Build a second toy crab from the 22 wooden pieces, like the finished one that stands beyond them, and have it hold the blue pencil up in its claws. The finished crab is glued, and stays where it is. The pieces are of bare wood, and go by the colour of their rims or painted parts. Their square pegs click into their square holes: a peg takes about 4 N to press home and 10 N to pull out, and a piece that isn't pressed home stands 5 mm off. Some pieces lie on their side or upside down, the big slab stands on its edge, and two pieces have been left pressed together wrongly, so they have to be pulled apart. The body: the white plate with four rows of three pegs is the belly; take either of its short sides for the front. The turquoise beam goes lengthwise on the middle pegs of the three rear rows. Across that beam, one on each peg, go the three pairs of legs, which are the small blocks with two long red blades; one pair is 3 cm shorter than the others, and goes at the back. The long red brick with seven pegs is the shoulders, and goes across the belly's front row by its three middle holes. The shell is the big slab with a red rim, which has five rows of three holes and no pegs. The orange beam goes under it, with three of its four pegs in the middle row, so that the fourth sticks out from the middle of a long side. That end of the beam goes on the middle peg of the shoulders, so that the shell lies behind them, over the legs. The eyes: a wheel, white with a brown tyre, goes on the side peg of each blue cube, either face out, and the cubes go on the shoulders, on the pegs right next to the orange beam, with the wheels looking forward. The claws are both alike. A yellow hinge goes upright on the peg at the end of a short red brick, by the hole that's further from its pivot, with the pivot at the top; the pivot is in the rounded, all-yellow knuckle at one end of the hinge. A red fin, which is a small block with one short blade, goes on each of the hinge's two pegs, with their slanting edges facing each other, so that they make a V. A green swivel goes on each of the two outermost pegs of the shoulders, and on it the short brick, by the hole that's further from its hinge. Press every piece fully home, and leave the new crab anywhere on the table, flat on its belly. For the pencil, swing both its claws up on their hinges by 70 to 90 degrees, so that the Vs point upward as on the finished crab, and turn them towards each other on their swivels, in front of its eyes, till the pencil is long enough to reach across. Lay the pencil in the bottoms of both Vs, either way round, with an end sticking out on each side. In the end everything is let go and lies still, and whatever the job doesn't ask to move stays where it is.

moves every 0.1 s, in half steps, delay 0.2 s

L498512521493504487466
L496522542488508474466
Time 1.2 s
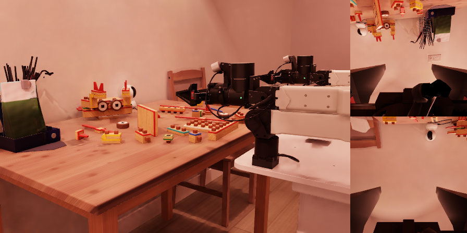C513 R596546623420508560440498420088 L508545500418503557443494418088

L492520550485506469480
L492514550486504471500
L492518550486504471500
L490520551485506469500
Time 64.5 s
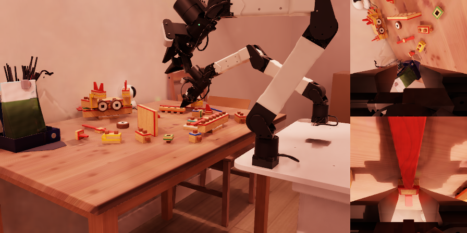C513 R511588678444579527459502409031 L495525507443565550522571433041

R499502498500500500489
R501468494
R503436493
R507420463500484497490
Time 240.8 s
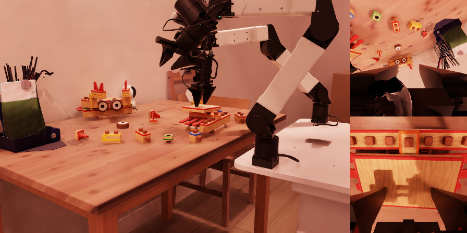C513 R529566577496600503450501413070 L494526504443563553420471448040

R502512499
R500512497
R500510497
R499510496
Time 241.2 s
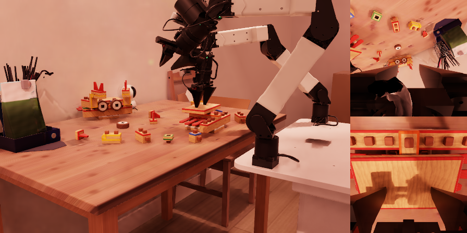C513 R529566577496600503450501413070 L494526504443563553420471448040

R499510496
R498510494
R498510494
R501510494
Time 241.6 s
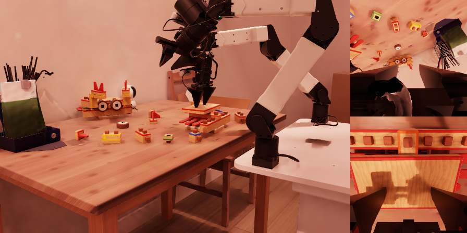C513 R528566577496600504451501413070 L494526504443563553420471448040

R501510494
R501510494
R501510494
R500510497
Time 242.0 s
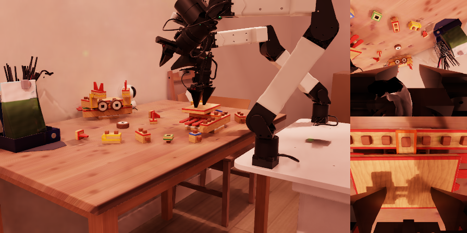C513 R528566576496600504451501413070 L494526504443563553420471448040

R500510497
R500510497
R502510499
R503508498
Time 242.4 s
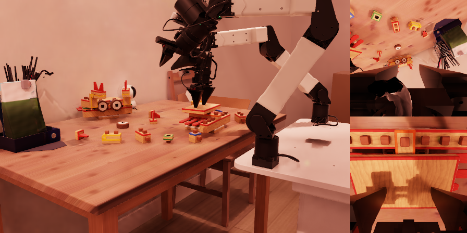C513 R528566576496600504451501413070 L494526504443563553420471448040

R503508498
R502508499
R502508499
R502506499
R502506499
R502506499
R502504499
R502504499
R502504499
R502504499
R502504499
R502504499
R502504499
R502500499 L505512516502508486500
R502494499 L507526534506516474500
R504492505 L516536545509520464500
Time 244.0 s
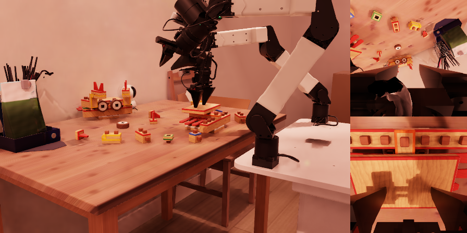C513 R528566576496600504450502413070 L494526504444563553419472448040

R504490509 L517536547510520463500
R504490509 L517534547510520463500
R503490508 L520534548511520460500
R503490508 L520532548511518460500
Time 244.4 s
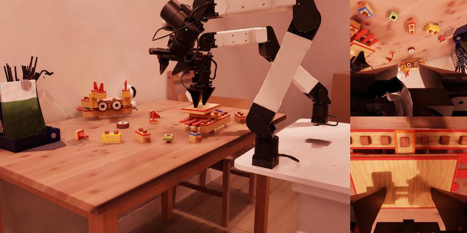C513 R528566576496600503450501413070 L495533512467571562410495457040

R503490508 L520532548511518460500
R502492506 L518532546511516460500
R503490508 L520532545510516459500
R502492506 L521530546510514459500
